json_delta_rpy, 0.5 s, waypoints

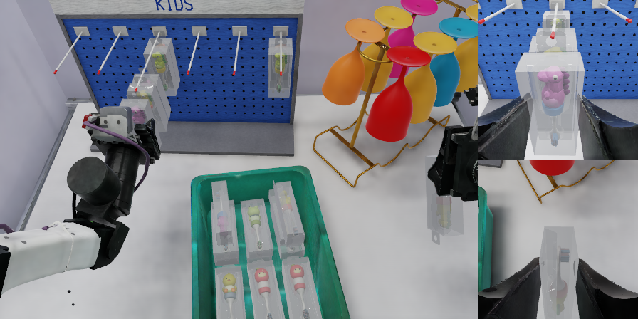R 257 -298 274, 84 7 -53, 8 -100 -1, 30. L 403 224 248, 97 -4 23, -4 -100 0, 47. Camera -122 -4 751, 65 5 -76, 2 -100 -4

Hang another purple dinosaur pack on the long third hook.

{"right": {"rotation": {"roll": -0.1, "pitch": -0.1, "yaw": 0.0}, "grip": 0.18}, "left": {"position": {"x": 5.0, "y": -0.5, "z": 1.3}, "rotation": {"roll": 0.0, "pitch": -0.5, "yaw": -0.2}, "grip": 0.39}}
